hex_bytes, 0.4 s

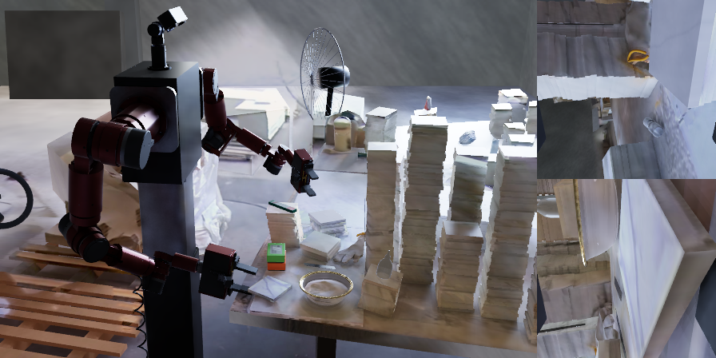R -52 888 1561, 96 18 -20, -18 98 4, 59. L 165 792 2102, 36 22 -91, -8 97 21, 64. Camera 916, 0 34 94, 100 0 0

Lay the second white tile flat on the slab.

8026EA5818008008003EE8008008008008008002FB
